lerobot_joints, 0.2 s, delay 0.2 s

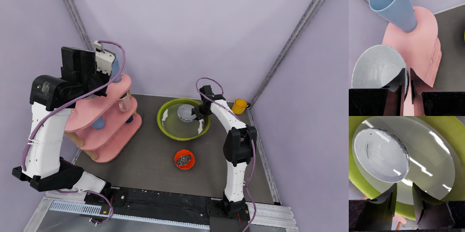R joints 18 121 111 -55 1 74, 471 -128 131, 39 11 -91, -76 -53 -39, 28. L joints -17 87 131 -74 -25 14, 333 289 452, 87 17 -46, -4 -92 -40, 7. Camera -87 -35 827, 62 4 -79, 9 -100 2
{"right_j1.pos": 17.6, "right_j2.pos": 120.8, "right_j3.pos": 110.6, "right_j4.pos": -54.9, "right_j5.pos": 1.2, "right_j6.pos": 73.8, "right_grip.pos": 32, "left_j1.pos": -17.4, "left_j2.pos": 86.6, "left_j3.pos": 130.6, "left_j4.pos": -74.1, "left_j5.pos": -24.8, "left_j6.pos": 13.6, "left_grip.pos": 8}

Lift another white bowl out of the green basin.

{"right_j1.pos": 17.6, "right_j2.pos": 120.8, "right_j3.pos": 110.6, "right_j4.pos": -54.9, "right_j5.pos": 1.2, "right_j6.pos": 73.8, "right_grip.pos": 32, "left_j1.pos": -11.7, "left_j2.pos": 87.2, "left_j3.pos": 128.0, "left_j4.pos": -69.3, "left_j5.pos": -16.6, "left_j6.pos": 15.9, "left_grip.pos": 0}
